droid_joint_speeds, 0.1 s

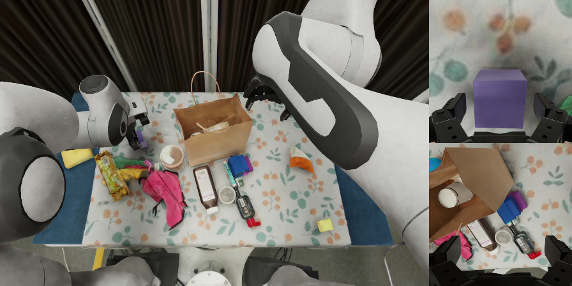R joints 0 -15 8 -129 17 108 -33, 439 -127 321, -12 22 -97, -19 -96 -20, 85. L joints 5 13 1 -143 0 156 23, 467 302 51, 0 0 -100, -88 -48 0, 70. Camera 115 -19 878, 38 3 -92, 5 -100 -1

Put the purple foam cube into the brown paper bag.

[-0.30, 0.00, -0.29, -0.38, 0.39, 0.25, 0.53, 0.00, 0.00, 0.03, 0.01, 0.01, 0.03, 0.02, 0.01, 0.58]
